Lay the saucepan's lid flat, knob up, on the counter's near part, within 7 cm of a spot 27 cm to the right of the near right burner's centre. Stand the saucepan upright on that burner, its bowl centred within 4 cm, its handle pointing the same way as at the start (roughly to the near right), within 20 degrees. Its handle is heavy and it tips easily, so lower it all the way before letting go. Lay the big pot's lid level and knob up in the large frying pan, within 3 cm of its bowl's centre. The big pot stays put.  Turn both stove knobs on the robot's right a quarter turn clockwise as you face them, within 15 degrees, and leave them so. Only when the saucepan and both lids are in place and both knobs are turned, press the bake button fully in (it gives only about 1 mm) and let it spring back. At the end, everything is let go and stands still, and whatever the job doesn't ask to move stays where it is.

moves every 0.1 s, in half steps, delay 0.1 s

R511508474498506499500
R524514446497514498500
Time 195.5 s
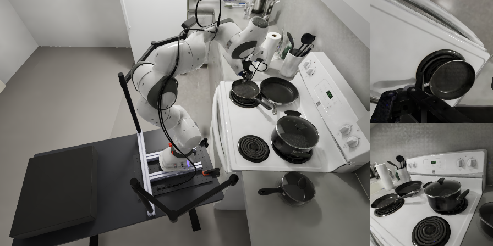C553 R577677460501597524456479587088e475619380

R530518431497516498500
R536520415496520495500
R537522408495522494500
R535522404494524491500
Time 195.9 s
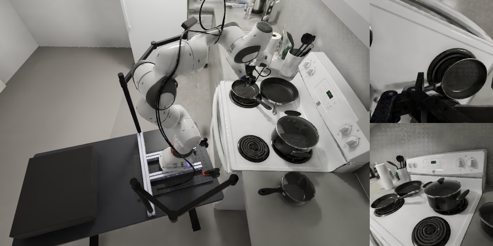C553 R582679452502597523463480591088e474619381

R522514422496520492500
R518514420496520492500
R519514415497522490500
R525516407495524489500
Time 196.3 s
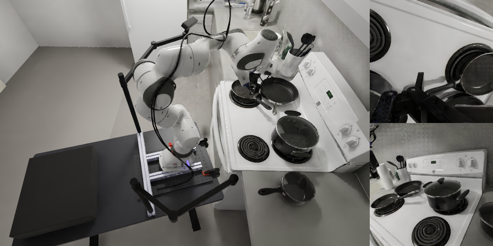C553 R588682441505598520471483594088e473619382

R516512423496520492500
R517514421496520492500
R520514418494522491500
R525516407494524491500
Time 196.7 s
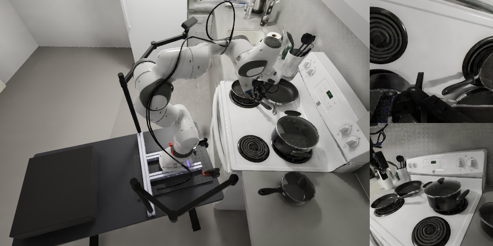C553 R592685430509598517479485597088e472620382

R518512424496520492500
R519514422496520492500
R521514419494522491500
R525518410494524491500
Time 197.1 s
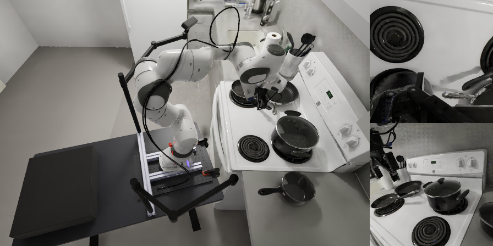C553 R597688420512598514488487598088e472620384

R518514427496520492500
R521516424495520494500
R524518422495522494500
R531520412493524493500
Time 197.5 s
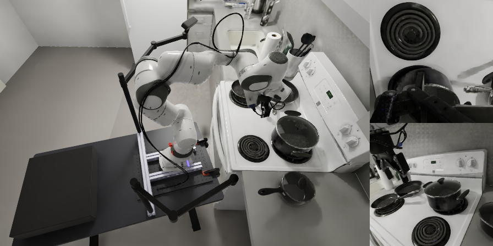C553 R601690409516598511497489599088e472620385

R527518428495520494500
R531520426494520495500
R533522423494522495500
R539524412494524495500
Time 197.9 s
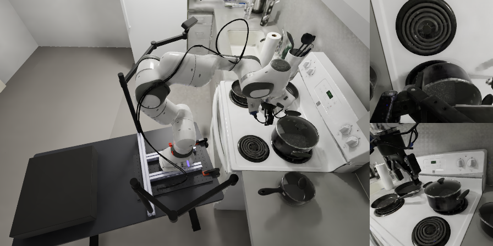C553 R605693398519598508506491599088e473619386

R530522428495520496500
R532522425494520498500
R534522421492522497500
R540520410492524497500
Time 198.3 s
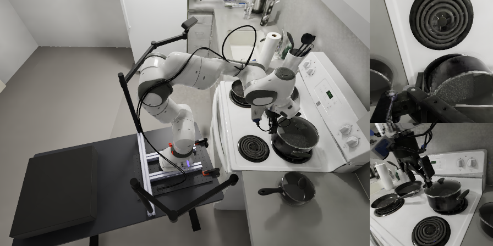C553 R609696387521598504515493599088e476618387

R533516427495520496500
R535514424495520496500
R538512419492522497500
R544514408491524496500
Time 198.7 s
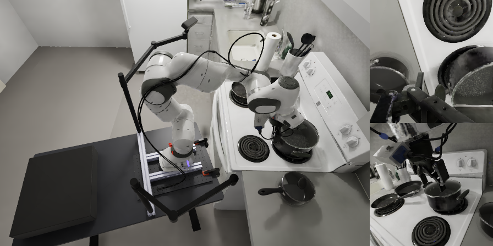C553 R613699377523597500524494597088e481617388

R538510426492520497500
R539514425494520498500
R543514420494520498500
R547516408492522497500
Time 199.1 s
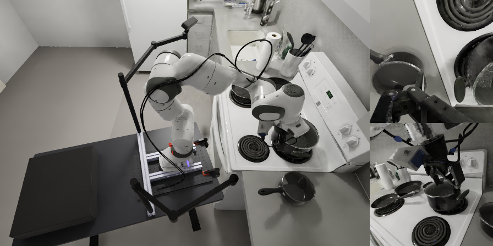C553 R618702367524597496533496594088e487615388

R538512424492520497500
R539516422492520497500
R543518420492520497500
R547520411492520497500
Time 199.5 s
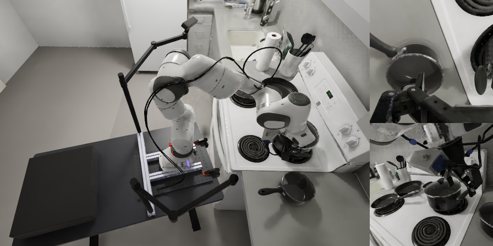C553 R623705356525596492541497591088e494615388

R539516425494516498500
R542520424494516498500
R543522423494516498500
R544522421494516498500
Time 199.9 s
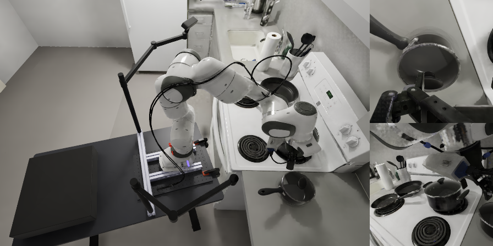C553 R628709346526596488547498588088e502614387

R540520428494514498500
R538520436496512499500
R535518449497508498500
R530514458497508498500
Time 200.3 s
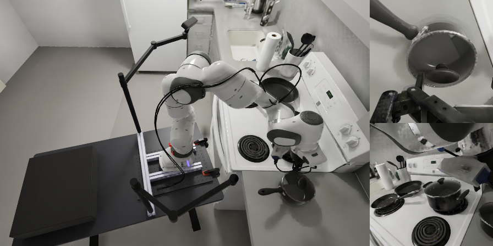C553 R633713337525596485552499586088e510615385

R526510464498506499500
R522508469
R521504474
R520504475
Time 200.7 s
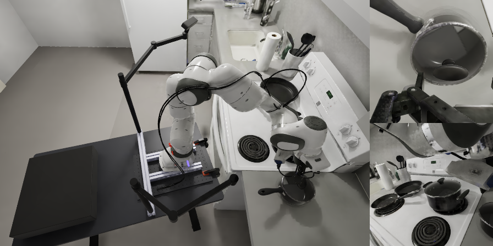C553 R635716333524596484553501585088e515616384

R519504477500504497500
R519504477
R517502480
R513500485
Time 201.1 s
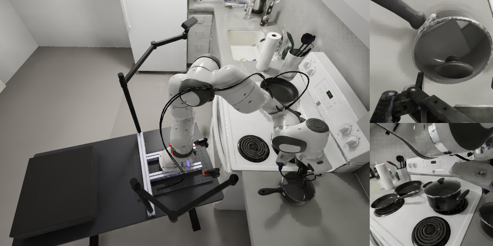C553 R637717330524595483554501584088e518616384

R511498488
R509496491
R509494491
R509494491
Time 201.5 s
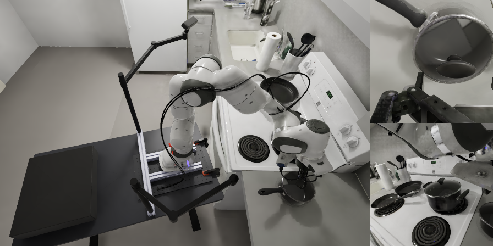C553 R637718330524595483554502584088e519616383

R507496493
R505498496
R502500497
hold
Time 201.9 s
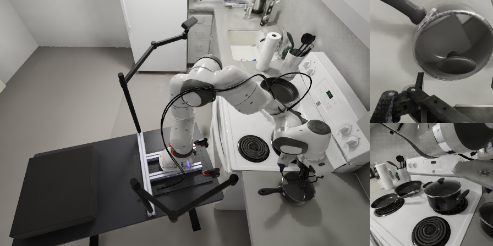C553 R638717329525595483556500583088e519616383

hold
hold
hold
hold
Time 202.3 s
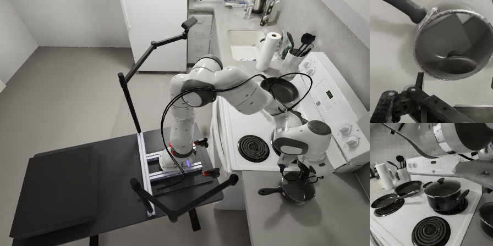C553 R638717328525595483555500583088e519617383

hold
R509522504501506498500
R520546507501512498500
R522566504500512500500
R524578500500512500500
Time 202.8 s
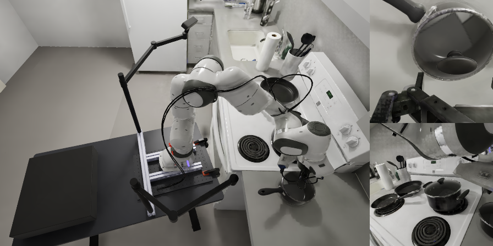C553 R639719328526595483556500583088e521617383

R520568502500510500500
R518552503500508500500
R513526507503506500460
R509508509503506500460
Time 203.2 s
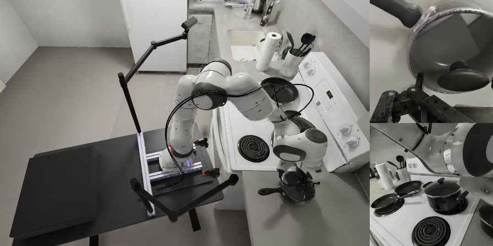C553 R642730327525595482558501582087e528619382

R506498509501504498460
R503496510501504498460
R500498510500504500460
R500496510500504500460
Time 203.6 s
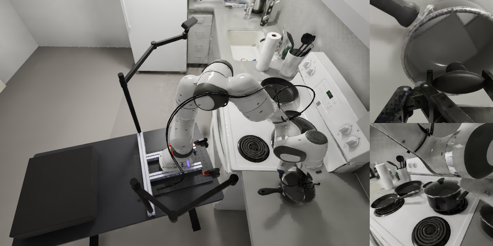C553 R643730327525595482558500581066e530620382

R500496510500504500460
R500496510
R500496507
R496498505
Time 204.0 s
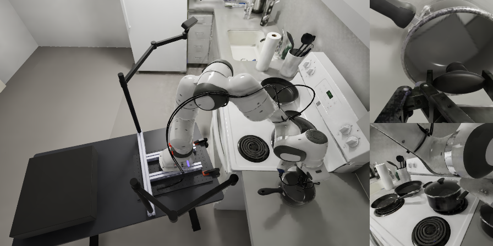C553 R643730328525595482560500580066e530620382

R496498502
R493480500
R493462500
R482434502
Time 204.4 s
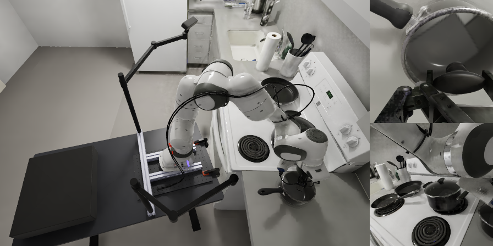C553 R643730328525595481560500580066e529620382

R471408506
R471420506
R475444507
R482470504
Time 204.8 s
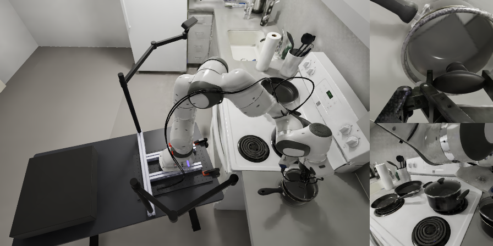C553 R642721328524595481560500580066e525618383

R486492502
R487500501
R489500502
R490498500
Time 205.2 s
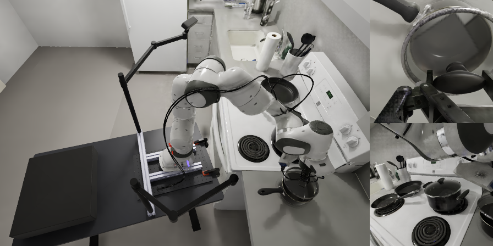C553 R641719329524595481560500580066e522617383

R493496500
R493494500
R494494501
R497494500
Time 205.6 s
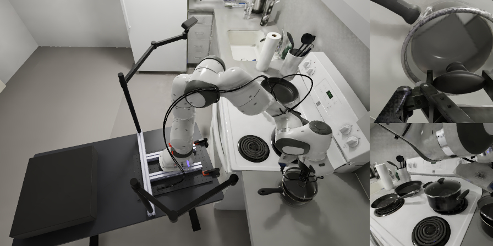C553 R640719329524595481560501580066e522617383

R497496500
hold
hold
hold
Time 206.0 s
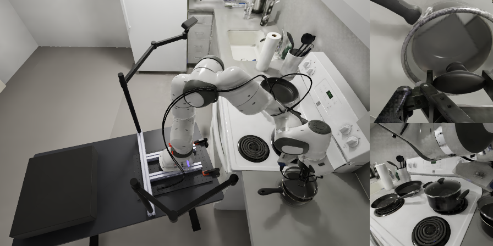C553 R640718329525595481560500580066e521617383

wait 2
R476500512500512500490
R450500525500524500490
R426498538501536498490
R411494549502540497490
R418492545502534497490
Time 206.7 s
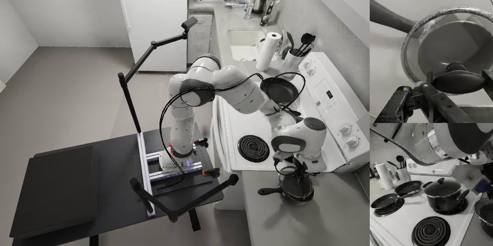C553 R634719331521595478570502572066e516616384

R417490546502534497490
R417490546502536497490
R429492537501532498490
R424492537500534497490
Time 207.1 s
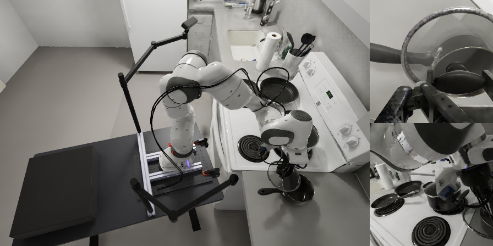C553 R621719338517595475582501558066e505614386

R421490534500538497490
R430490529498534499490
R426498531498534499490
R422506530497536498490
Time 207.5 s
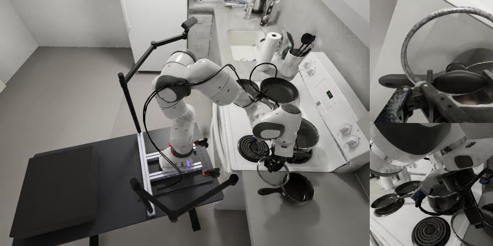C553 R611719343512596473591501542066e495614388

R430510526497532498490
R439532520498526496490
R449552513498520496490
R458562507498518496490
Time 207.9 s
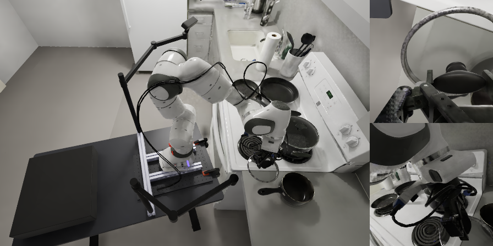C553 R600723348507596472596501528066e489615391

R475574494498512496490
R489582485498506496490
R501576478
R516568454
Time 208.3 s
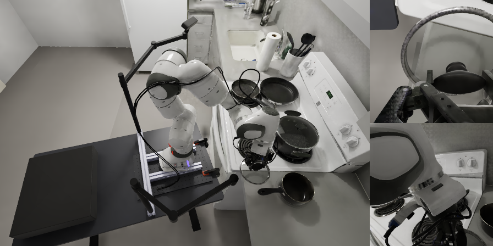C553 R594733349506595471597501523066e489615392

R527556435
R531542436
R535528431
R538518434
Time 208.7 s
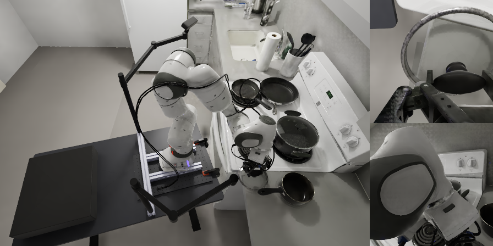C553 R594741343506595471598500522066e496614390

R537510435
R535508441
R532508449
R526514460
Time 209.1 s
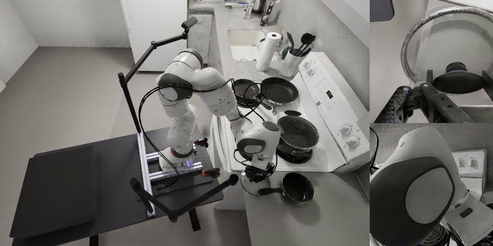C553 R596742337506595471598500520066e501614388

R525520466
R524524470
R523526472
R523526472
